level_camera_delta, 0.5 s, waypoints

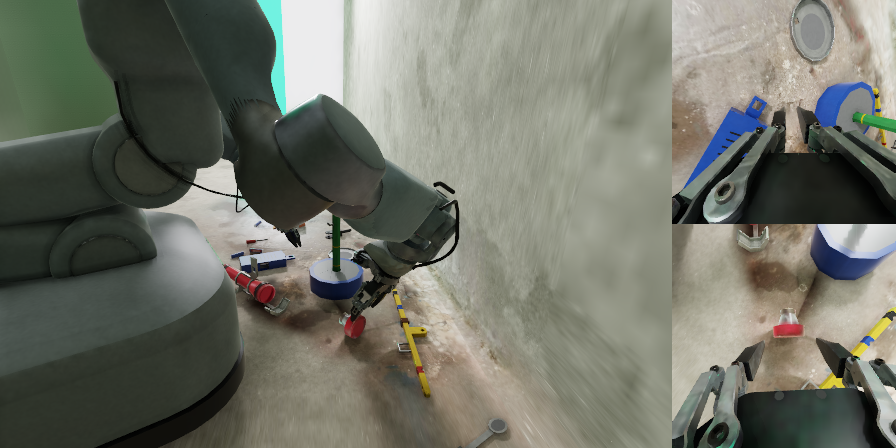R 62 480 685, -32 90 29, 68 0 73, 73. L -126 484 1067, 44 90 -8, 74 -41 -53, 16. Camera 558, 0 36 93, 100 0 0

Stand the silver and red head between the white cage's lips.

R497508502500500500501 L588524573486456520499
